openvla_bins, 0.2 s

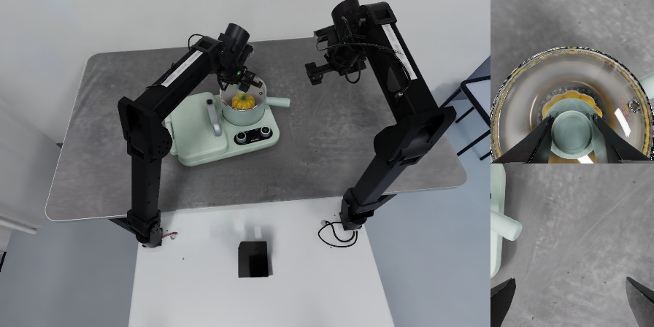R 239 -249 768, -6 14 99, 94 -32 10, 87. L -8 -257 850, 28 1 96, 85 46 -26, 30. Camera 816, -2 -46 -89

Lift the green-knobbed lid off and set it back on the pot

128 128 128 128 128 128 255 128 128 126 128 129 129 153
